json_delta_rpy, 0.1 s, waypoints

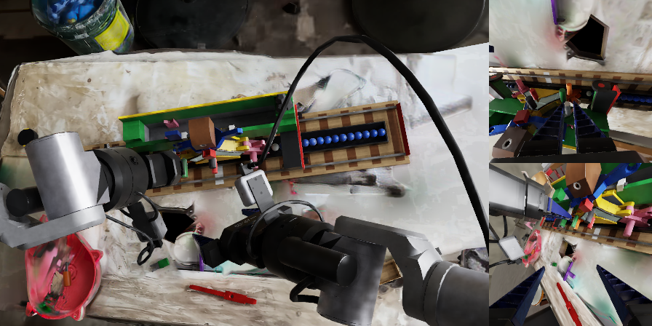R 248 -32 91, 32 74 -59, 49 -66 -57, 103. L 352 69 76, 29 -16 -94, -12 97 -20, 19. Camera 142 -205 855, 26 17 -95, 3 -99 -17

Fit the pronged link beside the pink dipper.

{"right": {"position": {"x": 1.1, "y": -0.3, "z": 0.5}, "rotation": {"roll": -0.1, "pitch": 0.1, "yaw": 0.0}}, "left": {"position": {"x": -6.8, "y": 1.8, "z": 32.8}, "rotation": {"roll": -0.4, "pitch": -0.3, "yaw": 0.0}}}
